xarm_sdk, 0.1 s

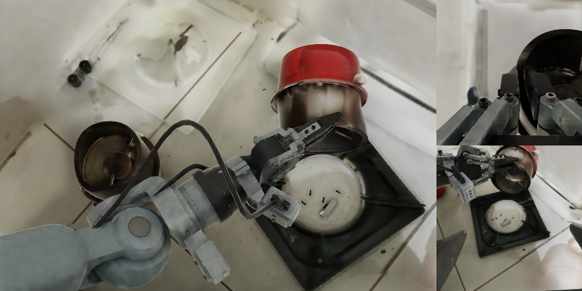R 246 -244 255, 65 41 -64, 54 -84 0, 101. L 428 -137 167, 71 -70 -11, -9 6 -99, 9. Camera 182 -157 861, 25 21 -94, 22 -96 -16
right.set_servo_cartesian([246.0, -244.0, 254.6, -180.0, -49.9, 32.4])
right.set_gripper_position(850)
left.set_servo_cartesian([427.5, -137.0, 166.7, -96.3, -1.2, -134.4])
left.set_gripper_position(77)

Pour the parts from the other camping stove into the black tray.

right.set_servo_cartesian([246.2, -244.0, 254.7, -180.0, -49.9, 32.4])
left.set_servo_cartesian([412.2, -145.1, 149.7, -95.2, 8.3, -136.9])
left.set_gripper_position(0)
